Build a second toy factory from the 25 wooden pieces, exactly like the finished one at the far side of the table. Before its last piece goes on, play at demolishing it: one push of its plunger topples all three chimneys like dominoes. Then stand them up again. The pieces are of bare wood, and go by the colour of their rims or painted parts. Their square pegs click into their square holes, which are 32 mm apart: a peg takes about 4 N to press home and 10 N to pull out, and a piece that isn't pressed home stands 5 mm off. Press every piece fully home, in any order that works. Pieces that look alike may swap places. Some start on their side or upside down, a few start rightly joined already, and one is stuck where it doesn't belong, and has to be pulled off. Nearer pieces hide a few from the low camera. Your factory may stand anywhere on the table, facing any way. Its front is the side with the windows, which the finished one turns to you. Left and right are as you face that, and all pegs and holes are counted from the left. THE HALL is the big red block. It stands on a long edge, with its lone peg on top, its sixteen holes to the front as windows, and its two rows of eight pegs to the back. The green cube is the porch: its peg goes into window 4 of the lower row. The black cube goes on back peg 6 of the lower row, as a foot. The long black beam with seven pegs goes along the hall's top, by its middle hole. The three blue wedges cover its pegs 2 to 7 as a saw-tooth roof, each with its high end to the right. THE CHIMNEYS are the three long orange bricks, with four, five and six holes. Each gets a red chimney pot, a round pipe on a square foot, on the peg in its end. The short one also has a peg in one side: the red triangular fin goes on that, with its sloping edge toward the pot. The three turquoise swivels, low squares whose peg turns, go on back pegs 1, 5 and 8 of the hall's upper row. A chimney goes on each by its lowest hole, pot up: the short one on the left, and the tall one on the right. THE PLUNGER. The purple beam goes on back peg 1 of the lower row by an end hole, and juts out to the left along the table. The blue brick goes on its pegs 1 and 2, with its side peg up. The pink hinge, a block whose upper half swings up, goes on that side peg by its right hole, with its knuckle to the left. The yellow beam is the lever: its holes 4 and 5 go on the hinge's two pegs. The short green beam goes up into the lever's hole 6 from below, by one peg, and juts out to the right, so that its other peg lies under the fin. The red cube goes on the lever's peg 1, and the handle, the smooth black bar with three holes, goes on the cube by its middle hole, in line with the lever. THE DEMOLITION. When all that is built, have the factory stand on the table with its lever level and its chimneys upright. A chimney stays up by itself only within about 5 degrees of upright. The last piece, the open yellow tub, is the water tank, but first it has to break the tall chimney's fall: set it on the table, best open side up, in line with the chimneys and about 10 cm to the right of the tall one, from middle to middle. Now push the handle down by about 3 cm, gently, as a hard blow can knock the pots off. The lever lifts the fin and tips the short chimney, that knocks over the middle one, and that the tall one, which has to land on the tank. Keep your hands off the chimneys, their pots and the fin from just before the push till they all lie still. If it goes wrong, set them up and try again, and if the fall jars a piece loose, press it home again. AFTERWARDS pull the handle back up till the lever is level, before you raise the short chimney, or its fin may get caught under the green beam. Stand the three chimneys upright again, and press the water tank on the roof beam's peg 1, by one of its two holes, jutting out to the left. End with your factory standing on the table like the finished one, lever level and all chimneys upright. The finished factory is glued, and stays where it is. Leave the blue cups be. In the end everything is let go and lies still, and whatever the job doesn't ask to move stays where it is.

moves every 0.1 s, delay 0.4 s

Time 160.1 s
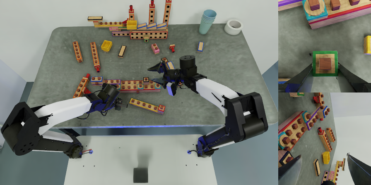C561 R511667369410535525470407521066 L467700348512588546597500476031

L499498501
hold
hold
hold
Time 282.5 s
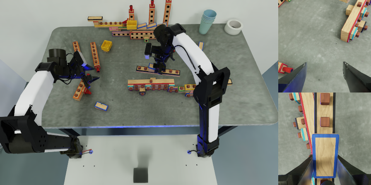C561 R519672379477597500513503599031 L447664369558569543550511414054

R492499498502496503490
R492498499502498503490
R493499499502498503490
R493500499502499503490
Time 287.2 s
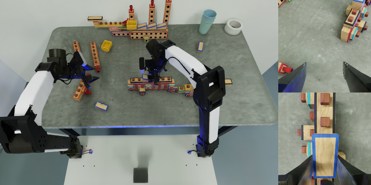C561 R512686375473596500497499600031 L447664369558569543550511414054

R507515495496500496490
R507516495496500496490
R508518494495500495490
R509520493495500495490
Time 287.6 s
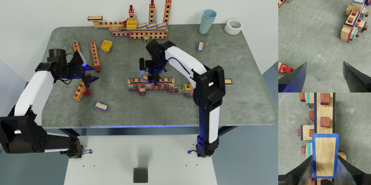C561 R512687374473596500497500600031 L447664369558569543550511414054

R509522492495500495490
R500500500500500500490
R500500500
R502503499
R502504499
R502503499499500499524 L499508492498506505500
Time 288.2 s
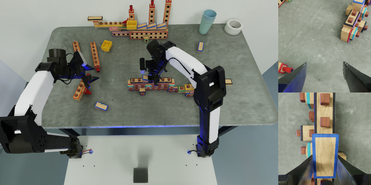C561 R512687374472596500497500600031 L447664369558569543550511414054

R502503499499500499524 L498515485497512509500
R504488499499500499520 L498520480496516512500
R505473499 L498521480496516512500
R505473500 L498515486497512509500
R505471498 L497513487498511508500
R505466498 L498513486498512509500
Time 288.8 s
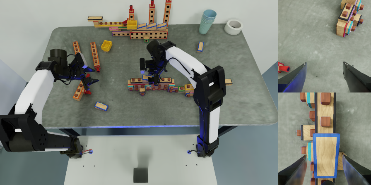C561 R512687374473596499498501600052 L447667366558573536542511410054

R504464499 L498514485497512509500
R504481498 L497517483496514510500
R503496498 L497519480496516511500
R502501499 L497521478496517513500
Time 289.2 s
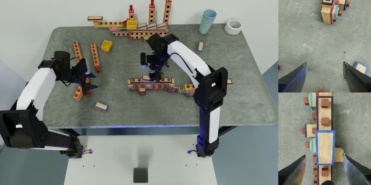C561 R513676374473596499498500600054 L446672361554580525527512404054

L496522477495517513500
L495523477495517513500
L496521479495516512500
L497515485496512508500
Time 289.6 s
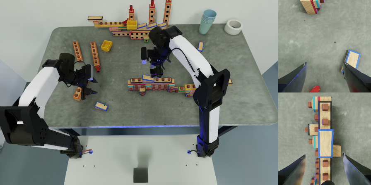C561 R514669374473596499498501600054 L446678356547587514509511401054

L498513488497509506500
L499513489497507505500
L499513491498506504500
L499511493498505503500
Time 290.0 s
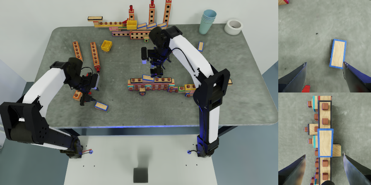C561 R514669374473596499498501600054 L445685349535594501488506401054

L499509494498504503500
L500509494498504503500
L500509494499504503500
L499509493499504503500
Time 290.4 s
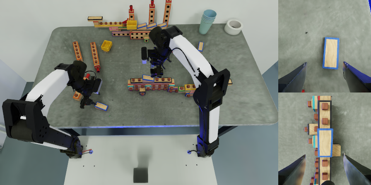C561 R514669374473596499498501600054 L445689346530595497481502402054

L499506495499503502500
L499503497
L499502497
L499502497
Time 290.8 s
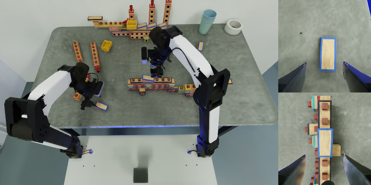C561 R514669374473596499498501600054 L445692344526596494476501403054

L499501497
L500501498
L500501498
hold
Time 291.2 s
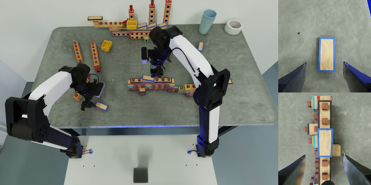C561 R514669374473596499498501600054 L445693344525597494475501403054

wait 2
L502510498
L504517498499501500500
L504519500
L503510503
L503508503
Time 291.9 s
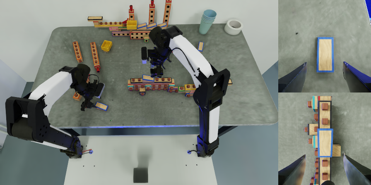C561 R514669374473596499498501600054 L445693343525597493474500403054

L503509502
L503510501
L503508501
L503507502
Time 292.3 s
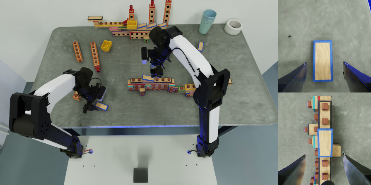C561 R514669374473596499498501600054 L446699342525597491473498404054

L502507502
L502508502
L502505501
L501502501
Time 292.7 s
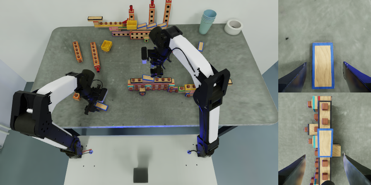C561 R514669374473596499498501600054 L447703342525597491473498404054

L501500502
L501500502500500500460
L500500502500499500460
L500500502501499500460
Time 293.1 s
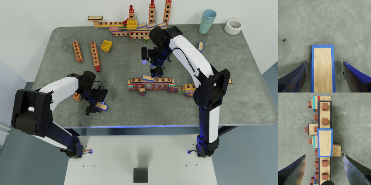C561 R514669374473596499498501600054 L447705342525596491473498404054

L500500501501499500470
L500500501501500500470
L500500501500500500470
hold
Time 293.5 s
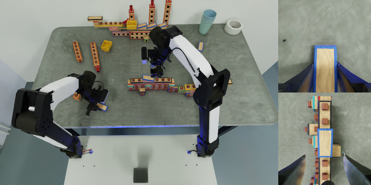C561 R514669374473596499498501600054 L447705342525596491473498404031

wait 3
R511497502502503500500 L505486504
R521493504503506500500 L510472507500498500490
R522493505503506500500 L510473505
R522495505502506499500 L515478506498496500490
R524496504502506499500 L521480511498495500490
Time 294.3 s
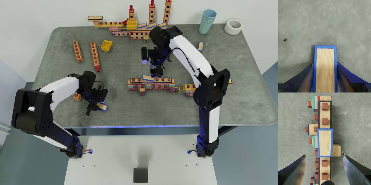C561 R514669374473596499498501600054 L447705343525597492473499404031

R528495505503507499500 L525480516499494500490
R528493506504508499500 L526482517499494500490
R528493506504508498500 L527484518498493501490
R529493506504508498500 L528485519498493501490
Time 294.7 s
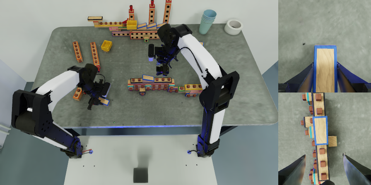C561 R522666376472596504505497600054 L452695347525597494476500403031

R520497504502505499500 L518491511499495500490
R510501503 L518491511499495500490
R502503501 L523488515499494500490
R501503500 L529486520499493500490
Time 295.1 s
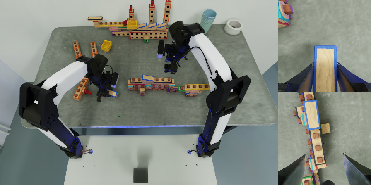C561 R532662377472595511515493599054 L463688355525597495482500402031

R501503500 L519491511499495500490
R501503501 L518492511498495501490
L522489516499495501490
L528487520499494500490
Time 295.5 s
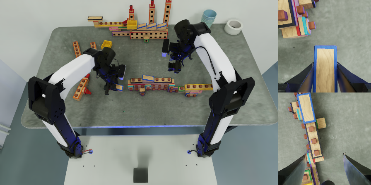C561 R535661378472595513518492598054 L471684362526597497488500401031

L519492512499495500490
L515495509498495501490
L516496511499496501490
L518496512499496500490
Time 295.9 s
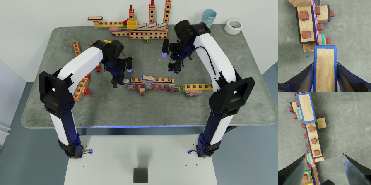C561 R535661378473595513518492598054 L480679369526597499494500400031

L516497509499497500490
L512498507499497501490
L507502503
L503506499
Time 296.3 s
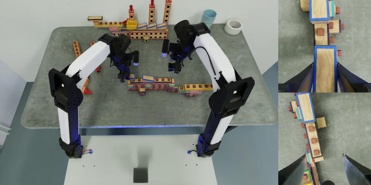C561 R535662378473595513518492598054 L486677374526597500499500400031

L502508498
L502508499
L504506500
L504505499
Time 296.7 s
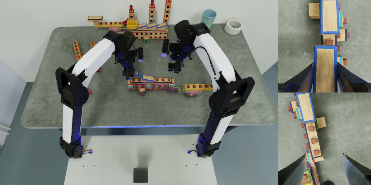C561 R535662378473595513518492598054 L490676376526597500502500400031

L504505499
L503505499
L502502500
hold
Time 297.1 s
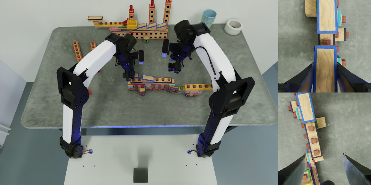C561 R535662378473595513518492598054 L490679375525597499502498400031

L501498501
L501499500
hold
hold
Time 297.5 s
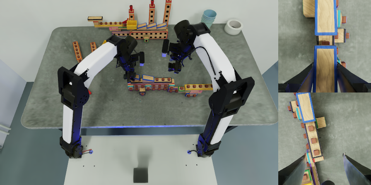C561 R535662378473595513518492598054 L491681375525597499502498400031

hold
hold
L501500502500499499490
L501500504500498499490
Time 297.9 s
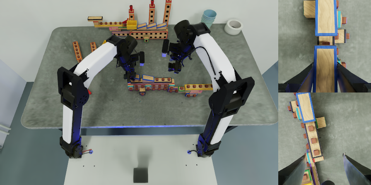C561 R535662378473595513518492598054 L491681375525597499503499400031

L502500502
L503500500
L503501499
L503501499
L504501498
L504501498
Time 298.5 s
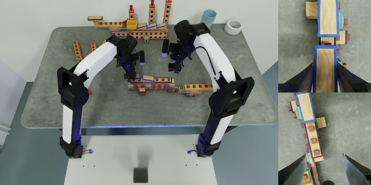C561 R536662378473595513518492598054 L492680375526597500504499400031

L502501499
hold
hold
hold
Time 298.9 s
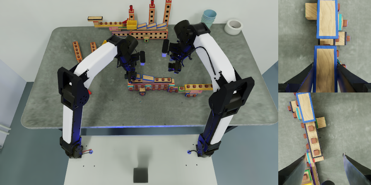C561 R536662378473595513518492598054 L492680375526597500504499400031

L501502500
L502502500
L502503499
L502503499
L503503499
L503503500
L502503500
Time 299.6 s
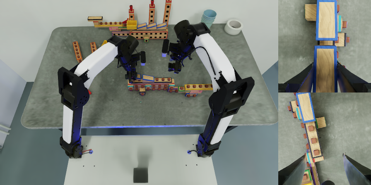C561 R536662378473595513518492598054 L493680375526597500504499400031

L502504500
L502504499
L502504499
L502503500
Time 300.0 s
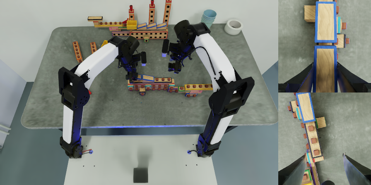C561 R536662378473595513518492598054 L494681375526597500504499400031

L501503500
L501503500
L500502500
L500503500
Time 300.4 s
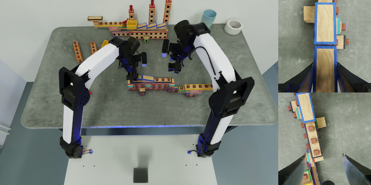C561 R536662378473595513518492598054 L494681374526597500504499400031

L500504500
L500505500
L500505500
L500504501
L501504501
L500504500
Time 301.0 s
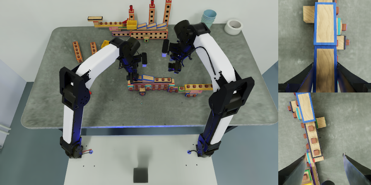C561 R536662378473595513518492598054 L494682374526597500504499400031

L500503500
L499504500
L498506499499500501490
L498505499
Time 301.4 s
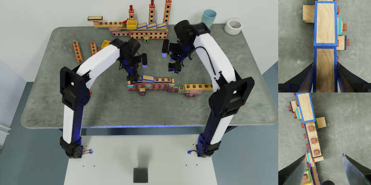C561 R536662378473595513518492598054 L495684374526597500504499400031

L498507498499500502490
L497510497498500503490
L495512497498500504490
L494513496497500504490
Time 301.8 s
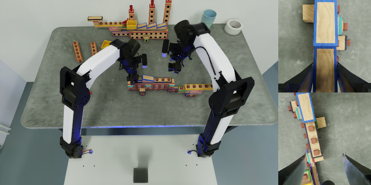C561 R536662378473595513518492598054 L495684374526597500504499400031

L494515496497500504490
L494516496497500504490
L494517496497500505490
L493517496497500505490
L493517496497500506490
L500500500500500500490
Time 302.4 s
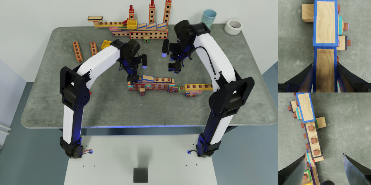C561 R536662378473595513518492598054 L494685374526597500504499400031

hold
L499502499
L499503499
R510505510502507502500 L499503499499500501524
R520510521504515504500 L499503499499500501524
R516507518504513503500 L499503499499500501520
R514504519505513504500 L497485499
R516506520505515505500 L495470499
R516505519504513504500 L496472499
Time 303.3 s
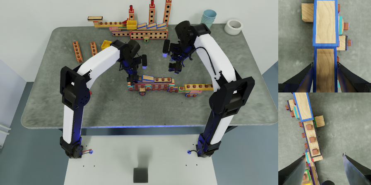C561 R538664380473595515523491597054 L494686374526597500505498400042

R514504518504512504500 L496471498
R514506519504513505500 L496465498
R516508519504514505500 L496464498
R518508523505516505500 L496481497
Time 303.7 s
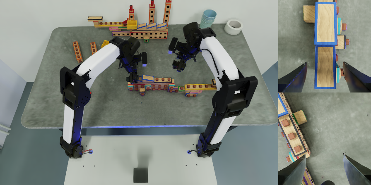C561 R545667388473593524540488591054 L494681374525597500505498400053

R520510526506518506500 L496496496
R515506520504513504500 L498502498
R517506520504514504500
R520508524505516505500
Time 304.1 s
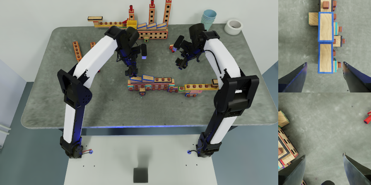C561 R551670394474591533555486583054 L494668374526597501505500400053

R518507520505514503500
R518508520505514503500
R520508524505517504500
R518506520504514504500
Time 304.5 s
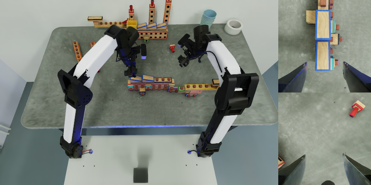C561 R557674402477588541569485571054 L493668374525597499505498400054

R519507520505514504500
R521508524506516504500
R518507520504514503500
R519507520504515503500
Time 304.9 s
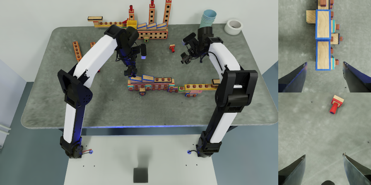C561 R564678409482585549581485556054 L493668374525597499504498400053

R521507524506517504500
R519505520505514503500
R520504521506515504500
R522504526507517504500
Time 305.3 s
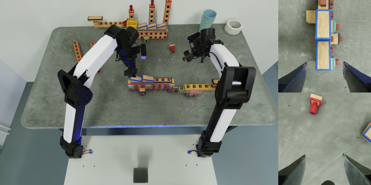C561 R570682415487583555589486542054 L493668374525597499504498400053

R519504521505514503500
R520504521505515503500
R522505526507517504500
R519504521506513503500
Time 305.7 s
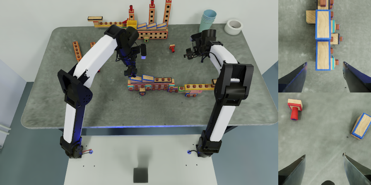C561 R577686423494579561597489524054 L493668374525597499504498400054

R520505519505514503500
R520503522506515503500
R519505521505514503500
R517506517504512503500
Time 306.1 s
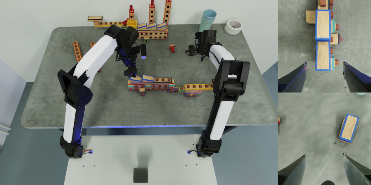C561 R583689430500576565599492508054 L493668374525597499504498400054

R514504516504509502500
R511504515504507501500
R509503512503506501500
R508501510503505501500
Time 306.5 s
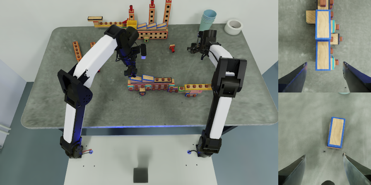C561 R590693437509574567599497490054 L493668374525597499504498400054

R508501509502505500500
R508501509502505500500
R507502508502504500500
R507502507502504500500
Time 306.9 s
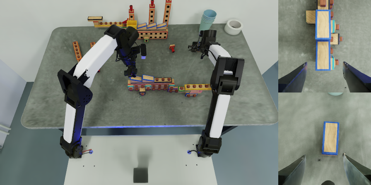C561 R593695441512573568599499483054 L493668374525597499504498400054

R506501506502503500500
R504498505502503500500
R503497504
R502497503
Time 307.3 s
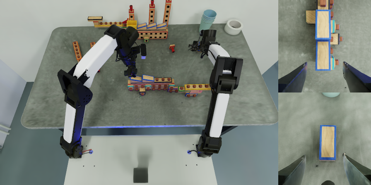C561 R594696443514572568598500480054 L493668374525597499504498400054

R502498502
R502499502
R501499502
R501499502
